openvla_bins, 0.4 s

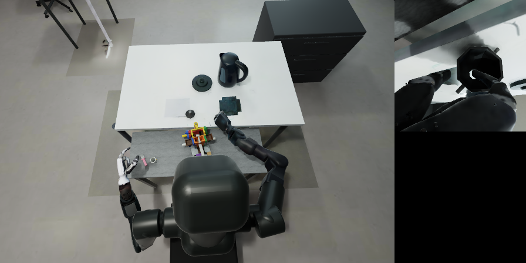R 166 -72 1177, 29 -31 91, -90 -41 14, 29, tips -1 99 167, -3 150 182, -10 98 117, -31 99 119, -48 100 120. L -344 116 972, 69 -68 26, -67 -73 -12, 52, tips -7 103 160, -6 177 167, 8 110 110, 33 113 109, 41 114 111. Camera 1092, -2 -40 -92

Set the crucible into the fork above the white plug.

129 128 131 128 128 129 0 128 131 126 129 117 125 128 128 128 128 128 128 128 128 128 128 128 128 128 128 128 143 128 128 128 128 128 128 128 128 128 128 128 128 128 128 128
